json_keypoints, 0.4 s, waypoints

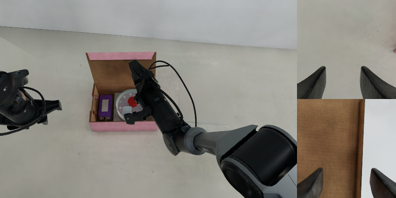R 423 54 180, 82 57 7, -11 3 99, 54. L 264 295 144, 14 7 -99, 36 -93 -1, 39. Camera 21 -21 713, 51 5 -86, 9 -100 0
{"right": {"points": [325.3, -14.7, 171.0, 427.6, 52.5, 143.1, 419.1, 55.1, 216.9]}, "left": {"points": [247.6, 286.9, 262.6, 274.9, 267.3, 143.7, 253.6, 322.6, 144.4]}}

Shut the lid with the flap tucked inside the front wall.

{"right": {"points": [314.5, -18.5, 213.2, 406.1, 52.1, 163.6, 413.5, 54.7, 238.9]}, "left": {"points": [247.6, 286.9, 262.7, 274.9, 267.2, 143.7, 253.4, 322.8, 144.5]}}
